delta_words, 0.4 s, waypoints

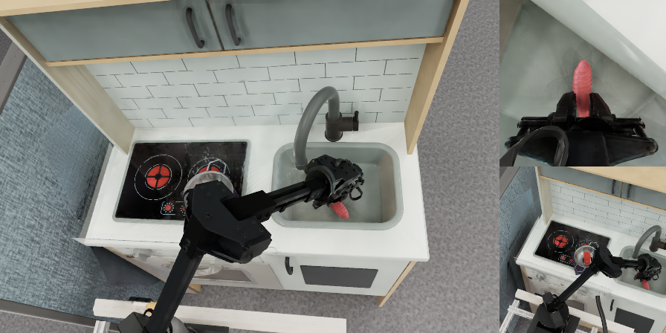R 31 731 303, -11 98 14, -86 -2 -50, 17. Camera 764, -16 87 47, 98 19 0

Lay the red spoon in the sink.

R down 19 near 1 cw 1 close 17
